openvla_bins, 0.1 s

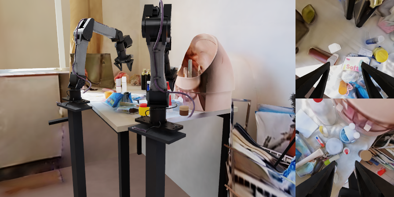R 96 -49 1125, 18 83 53, 88 10 -46, 45. L -153 -203 1609, 19 83 52, 89 8 -44, 71. Camera 305, 0 -98 -20

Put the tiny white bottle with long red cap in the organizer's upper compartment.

128 128 128 128 128 128 127 127 128 131 126 122 128 201
